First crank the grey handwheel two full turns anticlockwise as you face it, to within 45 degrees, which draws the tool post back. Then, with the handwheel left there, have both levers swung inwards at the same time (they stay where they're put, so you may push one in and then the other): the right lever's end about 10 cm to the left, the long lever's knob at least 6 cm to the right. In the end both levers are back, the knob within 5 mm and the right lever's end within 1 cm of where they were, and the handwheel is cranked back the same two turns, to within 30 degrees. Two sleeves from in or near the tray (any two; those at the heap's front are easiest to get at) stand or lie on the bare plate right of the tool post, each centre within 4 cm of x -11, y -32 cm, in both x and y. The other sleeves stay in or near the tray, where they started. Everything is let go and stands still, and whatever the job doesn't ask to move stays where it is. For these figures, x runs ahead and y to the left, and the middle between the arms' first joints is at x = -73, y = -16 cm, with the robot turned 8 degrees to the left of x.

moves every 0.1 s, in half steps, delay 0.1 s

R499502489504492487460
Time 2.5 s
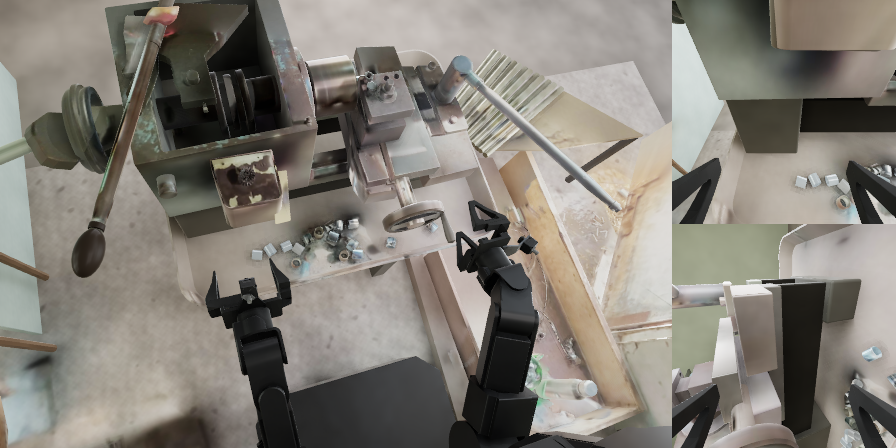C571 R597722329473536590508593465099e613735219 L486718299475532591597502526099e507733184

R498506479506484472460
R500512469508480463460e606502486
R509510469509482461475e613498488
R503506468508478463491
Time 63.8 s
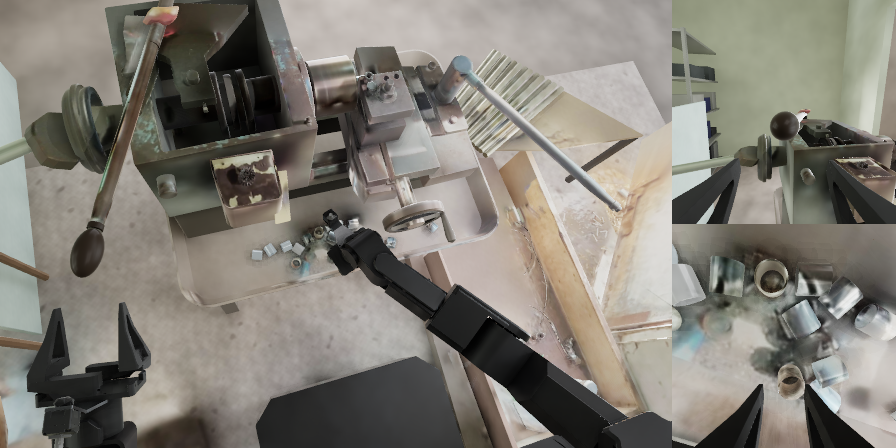C571 R541774320490598516579498561031e611717271 L448647270489474596599500511068e468712168

R505496504
R505496504
R505496504
R505496504
R505498504
R505500504
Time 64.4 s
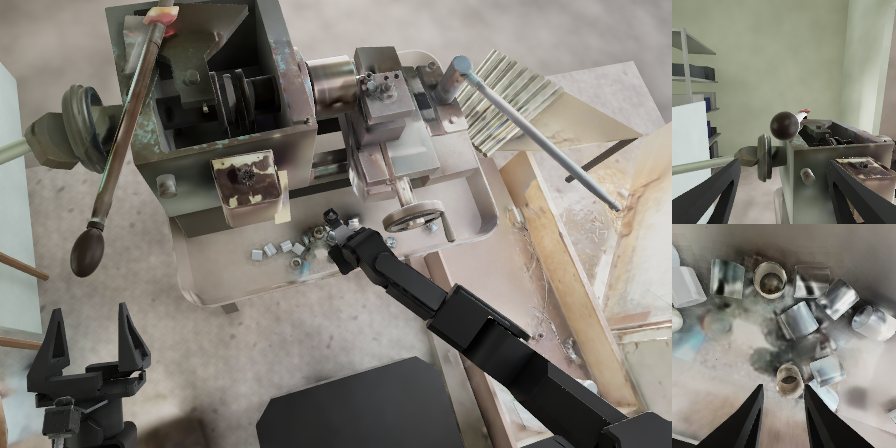C571 R541774321489598517579498561031e612717271 L448647270489474596599500511068e468712168

hold
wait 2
R498502501
R496504501
R498512499
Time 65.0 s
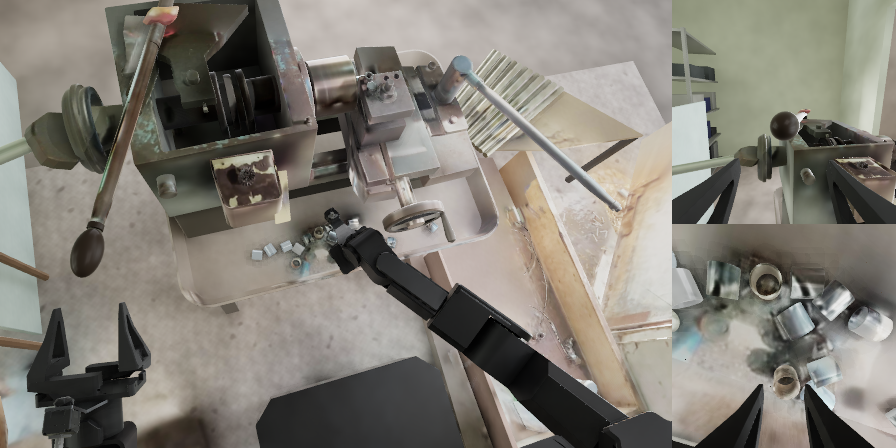C571 R541773321489598518579498561031e612717271 L448647270489474596599500511068e468712168

R497518495
R500518494
R500518494e495492511
R500520494e495490511
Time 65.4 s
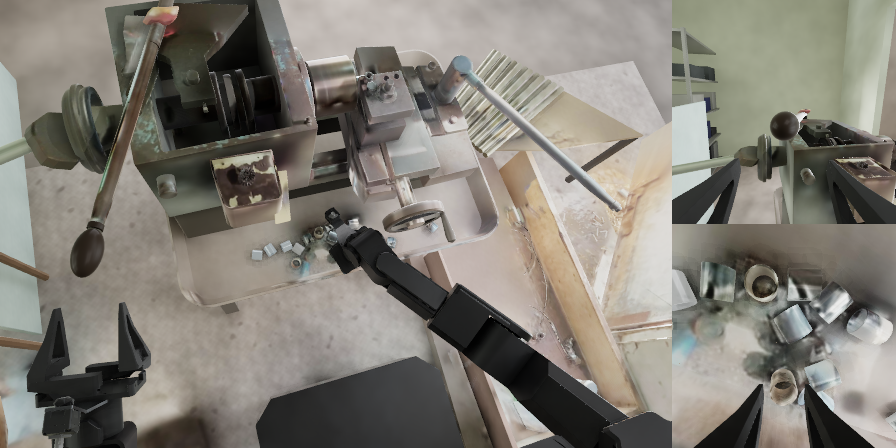C571 R541775321488598518579499561031e612717271 L448647270489474596599500511068e468712168

R506516502500498494500
R512514503497500495500
R512514501
R511514499
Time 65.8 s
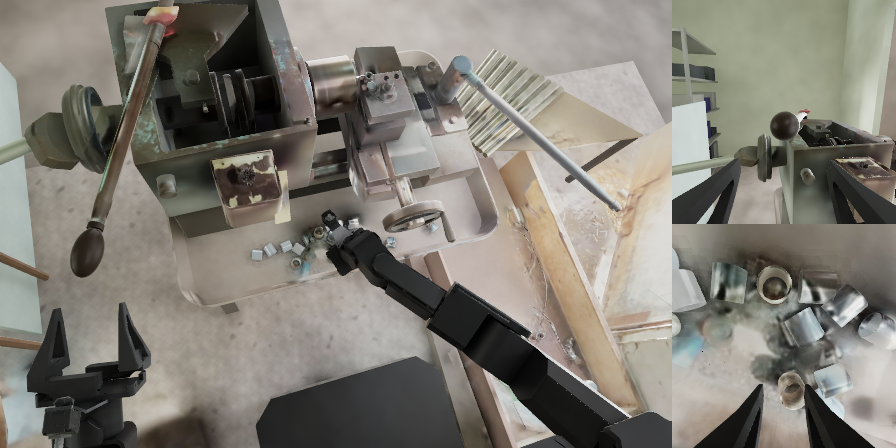C571 R540776321488598518578498562031e611716273 L448647270489474596599500511068e468712168

R511514499
R511514499
R511514499
R511512499
R507510498
R505508497
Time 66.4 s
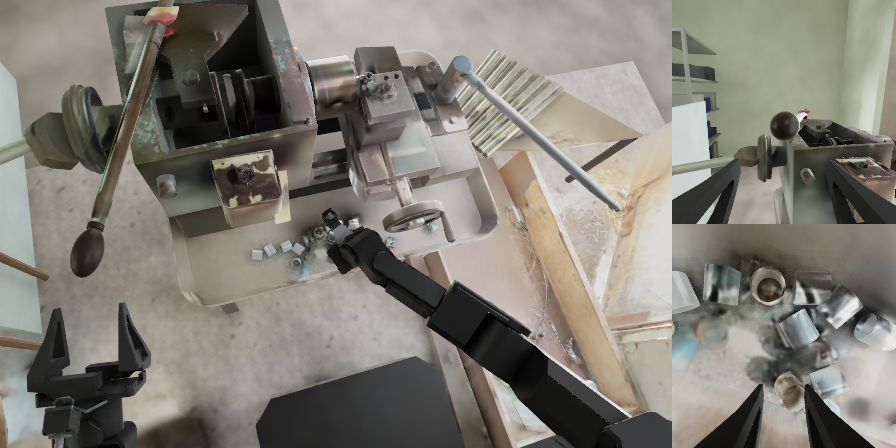C571 R540776322489598518579498562031e611716273 L448647270489474596599500511068e468712168

R505508497
R505506495
R504506495
R503506497
R503496497
R504484495
R501478496
R494470500
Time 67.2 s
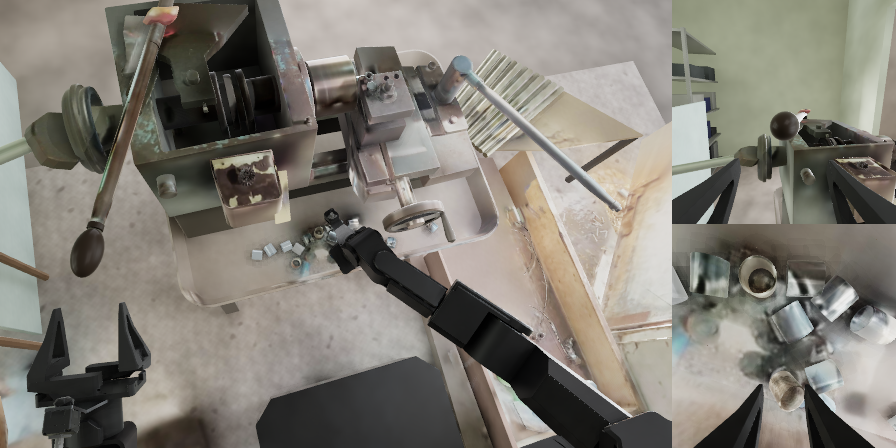C571 R543776322492598516579497561031e612716273 L448647270489474596599500511068e468712168

R486474498
R486480498
R488486499
R490486499
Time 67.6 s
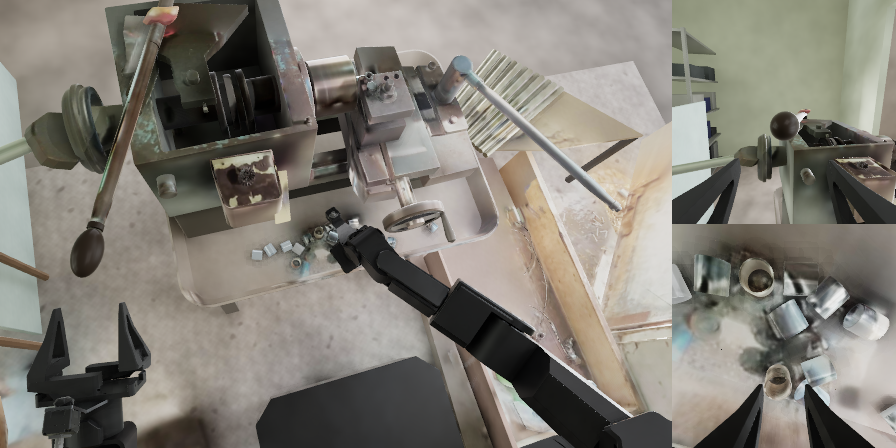C571 R542774322491598517579497561031e613716274 L448647270489474596599500511068e468712168

R490486499
R490486499
R490486499
R490486499
R492492498
R496496499
hold
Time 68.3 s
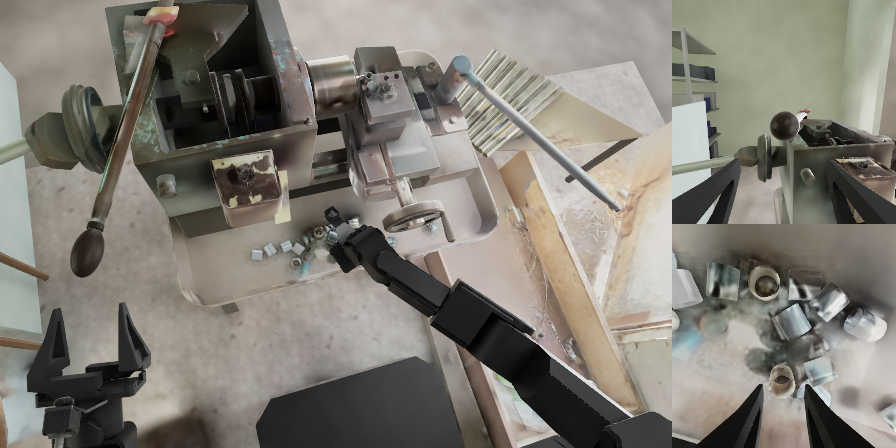C571 R541773322489598517579497562031e613716274 L448647270489474596599500511068e468712168

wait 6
R498506499499500498500
R499512498497502497500
R496516499
R498518501
R499514502
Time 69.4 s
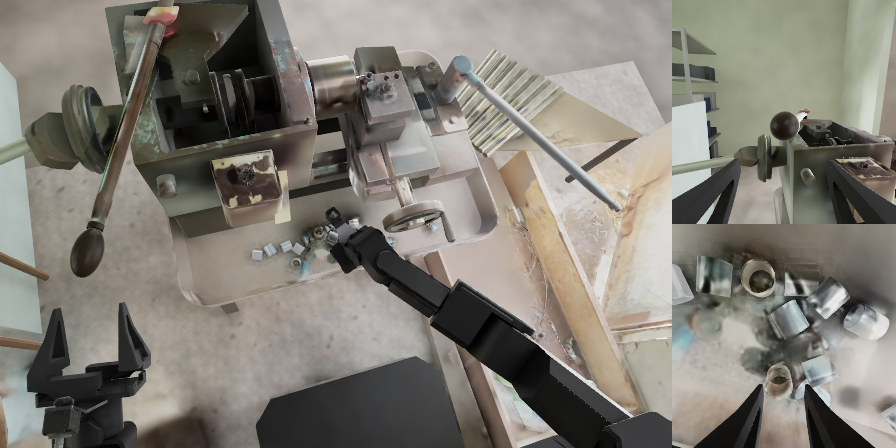C571 R543775322491598517579497561031e613716274 L448647270489474596599500511068e468712168

R496512501
R494516498e490490512
R497516497e490488512
R502512501500498494500
